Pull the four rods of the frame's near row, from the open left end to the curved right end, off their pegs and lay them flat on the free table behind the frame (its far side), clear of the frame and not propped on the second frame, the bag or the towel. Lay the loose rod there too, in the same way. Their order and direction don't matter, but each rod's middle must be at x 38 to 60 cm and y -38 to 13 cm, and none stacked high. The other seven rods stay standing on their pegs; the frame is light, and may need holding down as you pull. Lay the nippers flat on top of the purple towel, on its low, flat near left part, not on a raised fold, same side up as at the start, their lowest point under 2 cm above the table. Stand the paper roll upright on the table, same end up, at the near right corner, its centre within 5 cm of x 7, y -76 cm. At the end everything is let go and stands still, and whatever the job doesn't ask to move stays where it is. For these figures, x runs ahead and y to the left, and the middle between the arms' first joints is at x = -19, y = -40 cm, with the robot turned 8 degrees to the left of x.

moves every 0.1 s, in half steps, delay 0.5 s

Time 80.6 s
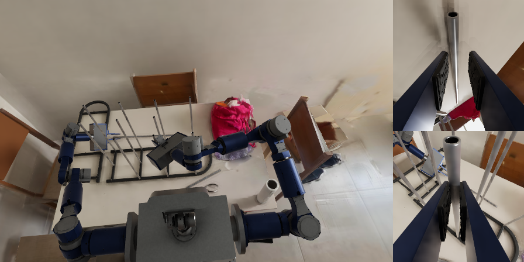C557 R450706369445558560574500567009e556666354 L370801433555571545497448586028e358724338

L497502490
hold
hold
hold
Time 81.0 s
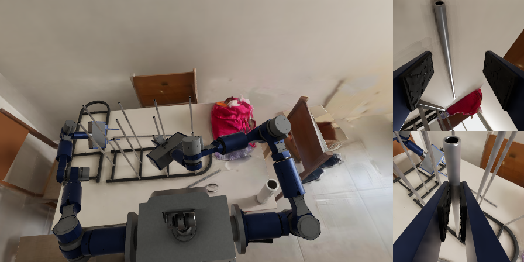C557 R450706369445558560574500567009e556666354 L370793435556570545496448585060e356724337

hold
L494494495500500498500e494498497
L480472480505504494500e476500482
L461442460513512491500e451504462
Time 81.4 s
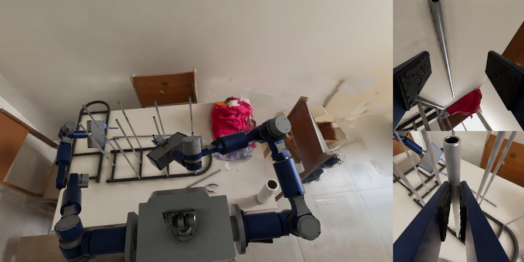C557 R450706369445558560574500567009e556666354 L370794434555570545497448585060e353729333

L447416435519520492500e431502442
L446392409525528492500e418498423
L454376380528536496500e414488410
L471368355528546502500e416476402
L490374335527554508500e426460405
L507386324523558510500e436452408
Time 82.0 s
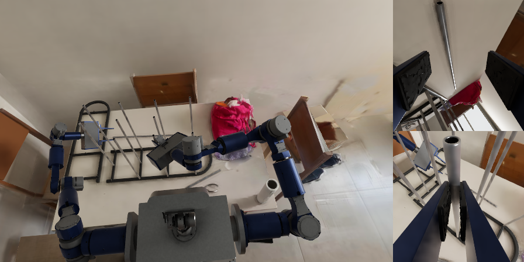C557 R450706369445558560574500567009e556666354 L363782426563564545502441581060e344729325

L519408325517558512500e451448419
L522428343513552511500e464450433
L519452377507542511500e476458452
L513474425501526506500e486472473
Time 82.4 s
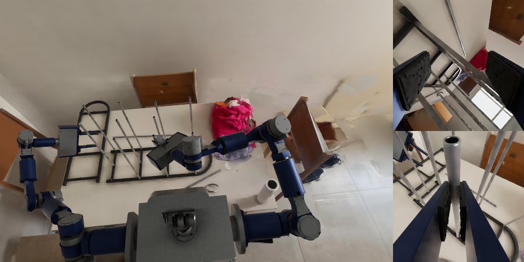C557 R450706369445558560574500567009e556666354 L358754396576556534527426561060e329724308

L504492472500510502500e495490490
L501500494
hold
hold
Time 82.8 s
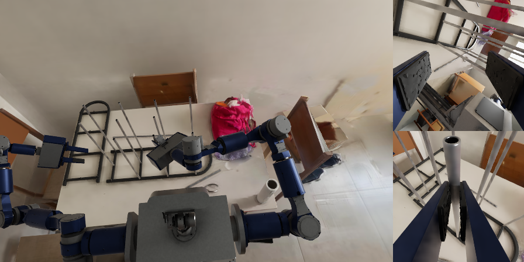C557 R450706369445558560574500567009e556666354 L362738363579560509553424538060e320716294

hold
hold
L510498501506504501500e502506502
L534492503518516504500e509520515
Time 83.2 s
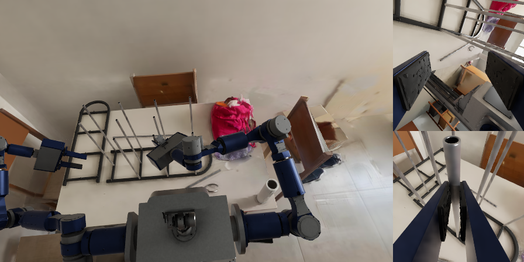C557 R450706369445558560574500567009e556666354 L363737360579561506555425536060e319714292

L564486506534534507500e519534536
L587476510551546511500e529546555
L601464511565552514500e542554570
L609450514577556515500e557552583
L611438518587554516500e568544590
L605428517591546516500e576534591
L597420515589538514500e581522587
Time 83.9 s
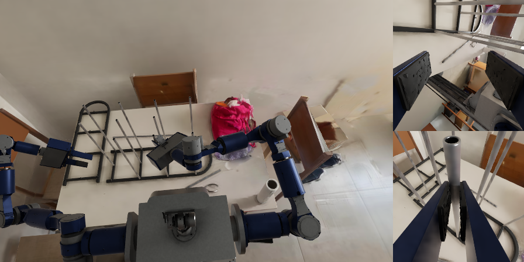C557 R450706369445558560574500567009e556666354 L372735360578563503562423511060e322718297

L585416510583530511500e581510579
L570422504572522508500e572502567
L550438500556514505500e558498549
L530462499534506503500e536498527
